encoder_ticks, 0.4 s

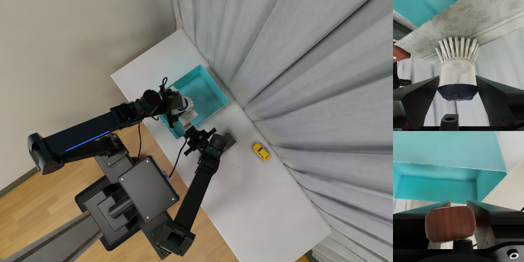R joints 29 121 87 -29 -42 -57, 364 89 175, -2 73 -69, -99 -9 -6, 22. L joints -3 78 50 -12 10 19, 391 208 259, 76 -18 -63, 35 92 16, 56. Camera 341 27 1003, 5 7 -100, 83 -56 0
2377,3429,3037,1718,1571,1403,22,2015,2937,2617,1908,2159,2268,56

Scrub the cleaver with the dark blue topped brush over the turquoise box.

2377,3429,3039,1717,1575,1403,11,2128,2899,2546,1958,2140,2154,15
